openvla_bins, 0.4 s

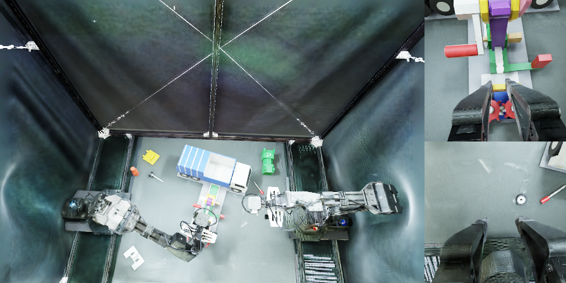R 224 293 1053, -21 43 88, 3 -90 44, 32. L -41 352 1132, 20 -32 93, 95 29 -11, 16. Camera 1257, 3 -44 -90

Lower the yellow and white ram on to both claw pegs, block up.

128 128 128 128 128 128 128 128 128 130 125 125 126 0
